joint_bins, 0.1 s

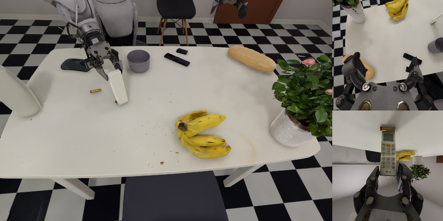R joints 12 -71 -49 -98 -138 -35 23, 501 -41 123, 70 31 -65, -41 91 -1, 50. L joints 102 -68 -136 -112 34 -48 -65, 355 452 230, 75 -30 -59, -37 -93 1, 121. Camera 990 -12 541, -56 21 -80, 27 96 6

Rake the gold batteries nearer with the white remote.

128 131 127 121 128 125 132 17 128 128 128 128 128 128 128 255
